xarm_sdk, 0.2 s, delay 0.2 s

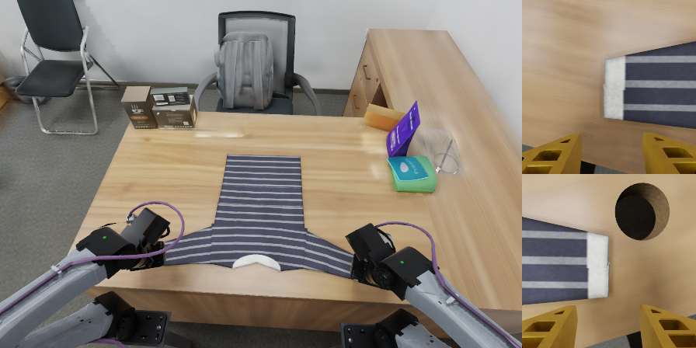R 159 -294 76, 32 -16 -93, -25 -96 9, 36. L 165 294 81, 31 17 -93, 24 -97 -9, 36. Camera -72 -22 818, 58 3 -81, 6 -100 0
right.set_servo_cartesian([159.1, -294.1, 76.4, 174.7, -20.2, -12.6])
right.set_gripper_position(334)
left.set_servo_cartesian([165.3, 294.5, 81.1, -174.4, -20.1, 12.0])
left.set_gripper_position(332)

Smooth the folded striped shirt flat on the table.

right.set_servo_cartesian([164.0, -295.0, 58.4, 174.5, -19.8, -11.9])
right.set_gripper_position(340)
left.set_servo_cartesian([169.3, 300.2, 59.7, -174.4, -20.0, 10.2])
left.set_gripper_position(337)
